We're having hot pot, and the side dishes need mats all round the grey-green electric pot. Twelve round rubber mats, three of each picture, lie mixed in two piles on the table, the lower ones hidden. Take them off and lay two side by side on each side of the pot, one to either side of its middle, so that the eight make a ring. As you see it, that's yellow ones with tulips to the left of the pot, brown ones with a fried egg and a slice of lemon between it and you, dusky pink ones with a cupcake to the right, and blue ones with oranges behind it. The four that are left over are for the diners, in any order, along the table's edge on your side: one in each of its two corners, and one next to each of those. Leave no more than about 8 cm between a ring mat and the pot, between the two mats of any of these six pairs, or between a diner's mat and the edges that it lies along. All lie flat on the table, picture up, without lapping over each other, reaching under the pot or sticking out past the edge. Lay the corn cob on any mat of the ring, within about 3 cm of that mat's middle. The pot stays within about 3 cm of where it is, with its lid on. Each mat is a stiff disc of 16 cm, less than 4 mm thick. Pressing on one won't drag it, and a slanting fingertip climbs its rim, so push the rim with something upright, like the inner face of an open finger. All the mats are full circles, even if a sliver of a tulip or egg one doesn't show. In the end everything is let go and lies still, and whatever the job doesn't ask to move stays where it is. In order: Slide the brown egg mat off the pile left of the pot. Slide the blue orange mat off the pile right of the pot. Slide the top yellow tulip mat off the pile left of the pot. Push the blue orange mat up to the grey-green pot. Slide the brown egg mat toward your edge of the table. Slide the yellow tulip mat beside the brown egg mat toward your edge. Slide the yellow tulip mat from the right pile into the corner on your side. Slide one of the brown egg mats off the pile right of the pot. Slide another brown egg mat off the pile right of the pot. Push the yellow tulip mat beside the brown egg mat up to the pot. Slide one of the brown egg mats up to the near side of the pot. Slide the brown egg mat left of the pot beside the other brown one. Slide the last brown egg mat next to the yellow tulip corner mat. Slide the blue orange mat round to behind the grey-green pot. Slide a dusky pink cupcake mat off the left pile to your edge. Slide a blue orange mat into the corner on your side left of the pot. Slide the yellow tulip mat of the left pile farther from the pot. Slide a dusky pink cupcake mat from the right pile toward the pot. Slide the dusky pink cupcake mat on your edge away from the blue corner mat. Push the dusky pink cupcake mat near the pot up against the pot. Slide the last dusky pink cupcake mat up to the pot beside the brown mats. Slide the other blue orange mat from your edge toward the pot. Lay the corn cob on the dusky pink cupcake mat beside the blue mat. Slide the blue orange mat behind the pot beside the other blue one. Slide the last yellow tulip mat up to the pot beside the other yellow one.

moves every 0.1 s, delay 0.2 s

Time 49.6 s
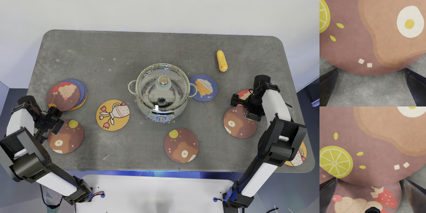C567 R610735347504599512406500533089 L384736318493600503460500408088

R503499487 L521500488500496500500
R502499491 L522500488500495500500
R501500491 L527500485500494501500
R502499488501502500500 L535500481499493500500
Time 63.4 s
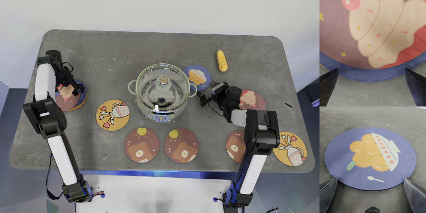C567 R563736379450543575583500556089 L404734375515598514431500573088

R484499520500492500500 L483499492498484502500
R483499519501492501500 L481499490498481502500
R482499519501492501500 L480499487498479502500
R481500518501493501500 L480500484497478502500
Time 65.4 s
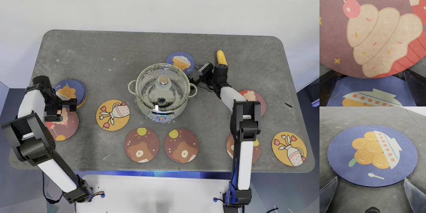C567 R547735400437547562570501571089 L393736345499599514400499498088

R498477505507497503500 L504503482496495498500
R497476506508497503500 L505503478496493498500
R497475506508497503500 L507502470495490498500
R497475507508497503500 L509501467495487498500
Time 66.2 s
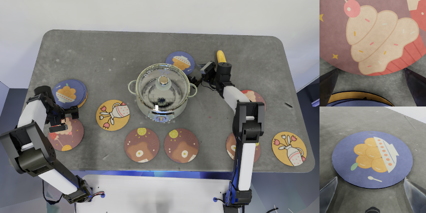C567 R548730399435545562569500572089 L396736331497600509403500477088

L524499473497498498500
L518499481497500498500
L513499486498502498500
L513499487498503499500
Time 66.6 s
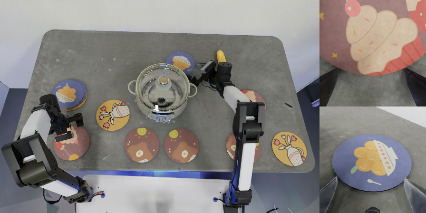C567 R548729400435544562569500572089 L402737321498600506404500471088

L511499490498503499500
L506499494
L503491496
L503485497
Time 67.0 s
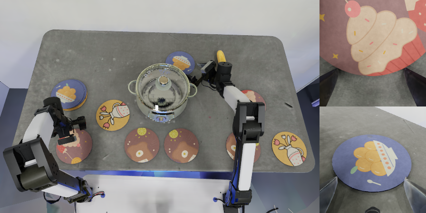C567 R548729400435544562569500572089 L405737318498600505404499473088

L503485498
L501486501
L501486501
L501486501
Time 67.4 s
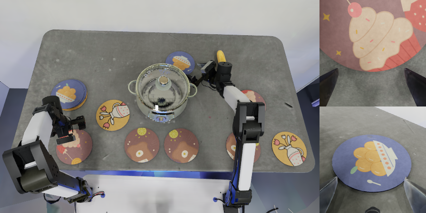C567 R548729400435544562569500572089 L406733317498600503404499473088

L501488500
L501488500
L501488501
L501488501
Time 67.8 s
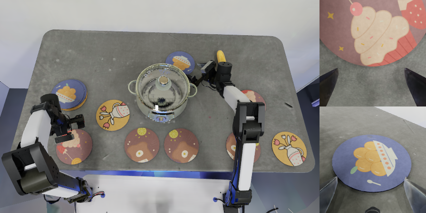C567 R548729400435544562569500572089 L406730317498600503404499473088

L501491500
L502493500
L501495500
L501495501
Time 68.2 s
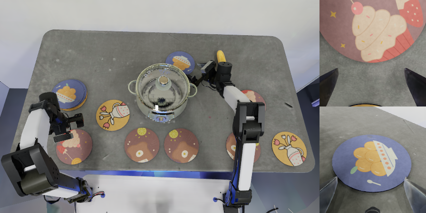C567 R548729400435544562569500572089 L406728318498600503404499473088

L501495501
L501496501
L501497500
L501498500
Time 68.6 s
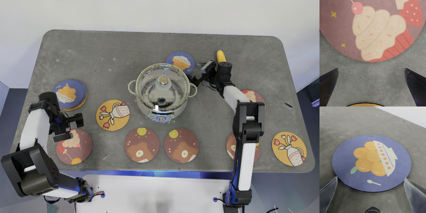C567 R548729400435544562569500572089 L406727318498600503404499473088

hold
hold
hold
R509499493497499497500 L499500506501504500500
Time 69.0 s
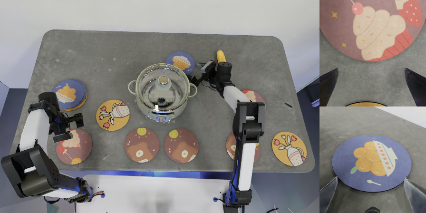C567 R548729400435544562569500572089 L406727318498600503404499473088

R518499487495499494500 L499499511501508500500
R528498481493498491500 L498500516501512500500
R533498478492498489500 L498501518501514500500
R526501480492498491500 L499501514501512500500
R526502480492498491500 L499501514501512500500
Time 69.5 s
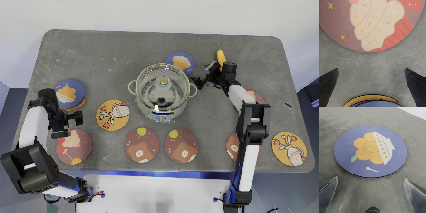C567 R555728395438552558568500573089 L405726322499600506401500483088

R530502479491497489500 L499501517501514500500
R532499479492497488500 L499502518501515500500
R535498478492497487500 L499502518501516500500
R534499477491496487500 L498501519501516500500
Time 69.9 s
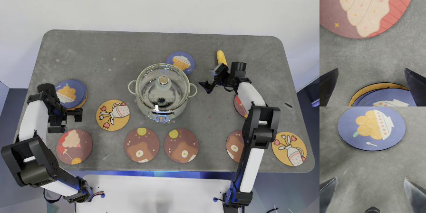C567 R565728388442564550566501575089 L404725329500600508400500499088

R531499478491496488500 L499501517500515500500
R532499477490496488500 L499502517500516500500
R533499476490496487500 L499502518500517500500
R530500478491496488500 L499502517501515500500
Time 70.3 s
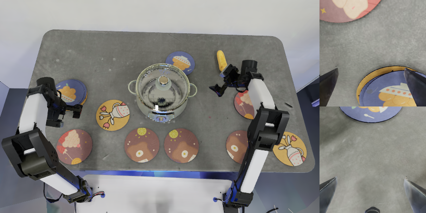C567 R577727381450577540563500577089 L404725336502599510402500518088

R531502477490495488500 L499502517501515500500
R533501477490495487500 L498502519500516500500
R530503478490496489500 L498502517500515500500
R531502478490495488500 L499503516500516499500
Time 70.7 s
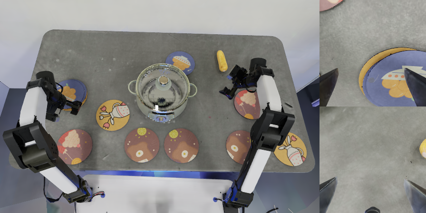C567 R588726374461587530560499580089 L403724343505599512407500537088

R532502477490495487500 L499503518500517499500
R529501478491495489500 L499503516500515500500
R531501478491495489500 L498503516500515500500
R533501476490495487500 L498503518500516499500
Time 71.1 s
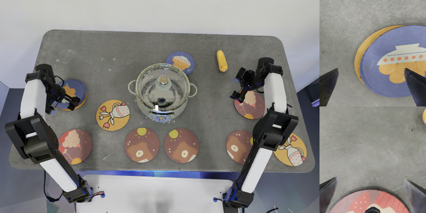C567 R600725367473594519555499583089 L402724351508599512416500554088

R529501478491496488500 L499504516500514499500
R529500478491495488500 L499504515499515499500
R529500479491495488500 L498503516499515500500
R528500479492496489500 L498505515500514500500
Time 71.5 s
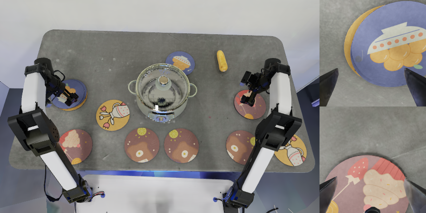C567 R611725361487599510551498586089 L402723358512599512427500569088

R524500482493496491500 L499505512499512499500
R518499484494497493500 L499505510499510499500
R515498486495497494500 L500505507499509500500
R512498488495498495500 L500505505499507500500
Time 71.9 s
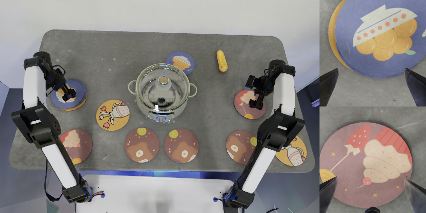C567 R621725356500600502547498588089 L401722364515598512439500580088

R509498489496498496500 L500506504499505500500
R507498490496498497500 L500506504499504500500
R507498491497498497500 L499506504499504500500
R508497491497499497500 L500506504499504500500
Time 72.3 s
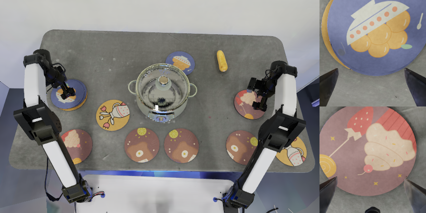C567 R625725353506600499545499589089 L401722366516598511446500584088

R508497491497499497500 L500506504499504500500
R507497491497499498500 L499506504499503500500
R504497492497499499500 L500506502
R501498493 L500506500
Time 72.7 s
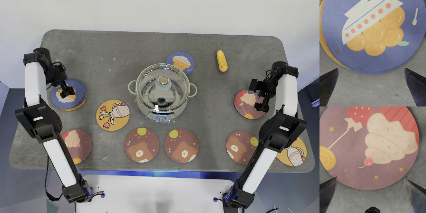C567 R627725352509600497545499590089 L401722368517598511450499586088

R500498494 L500506500
R500498495 L500506501
R500498494 L500506501
R500498494 L500505500
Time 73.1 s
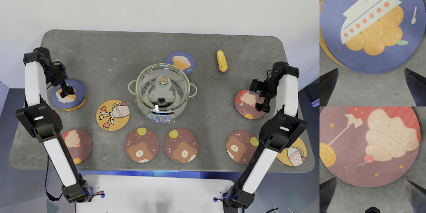C567 R628725351510599496544499590089 L401722368518598510450500587088

R500499496 L499502500
R500499497 L499502500
hold
hold
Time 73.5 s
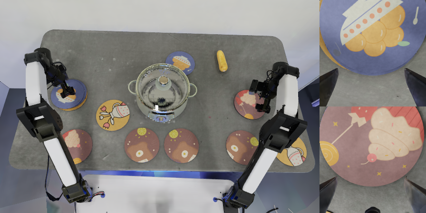C567 R628725350509599495544501590089 L401723368518598509451500587088

hold
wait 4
R508504497 L508503504500502500500
R517507493 L516507509500503500500
R526513491 L526512513500504500500
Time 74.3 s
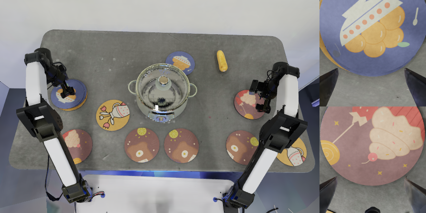C567 R628725350509599494544501590089 L401724368517598509451500587088

R530517491502499499500 L529515516500505500500
R521513495 L519511512
R513512499 L511511507
R508515501 L506512506501500501500
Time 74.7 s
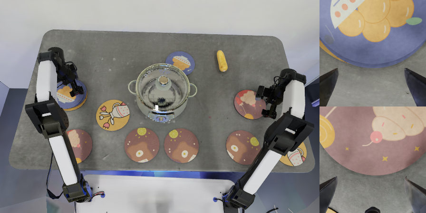C567 R637730344509599494544502590089 L411729372518598507457501590088

R502513503 L500511503
R499508504 L495507499
R495505504 L489503496
R492505504 L488501496
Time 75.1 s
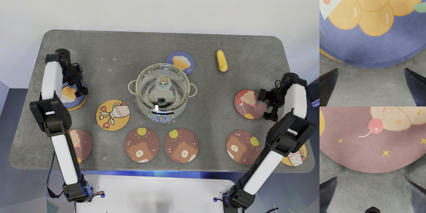C567 R640734344510599495543500590089 L413734374517598507458501591088

R490504505 L483499493500496501500
R489503506 L476498489499493503500
R489502506 L467498482497491504500
R489502506500501501500 L460498478497489506500
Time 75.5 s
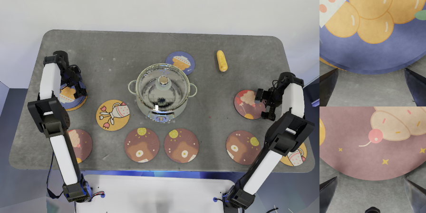C567 R637735345510599495542500591089 L411735373519598508458501591088

R491503504 L466498481497491506500
R488503505500501502500 L468497480498492505500
R484503507501501503500 L467498477498493505500
R482503508501501503500 L467497476497493505500
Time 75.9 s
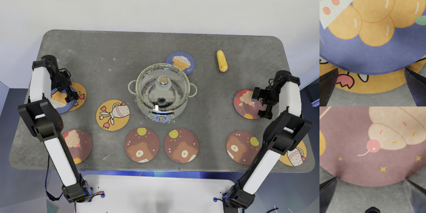C567 R634735347511599495543500591089 L400735367515599508448501586088

R473503512501500504500 L466497475497491504500
R465503516501500505500 L467497474498490504500
R470503514501500504500 L474497479498492504500
R470504513501500505500 L481497485498493503500
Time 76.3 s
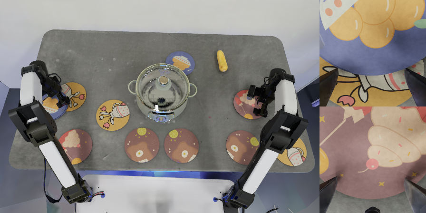C567 R628735350509600496542500591089 L390735359512599507441501581088

R468503514501501505500 L486497488499494503500
R467503514501501504500 L487496489499494502500
R463503514502502505500 L488498490499495502500
R462503514502503505500 L490500492499496502500
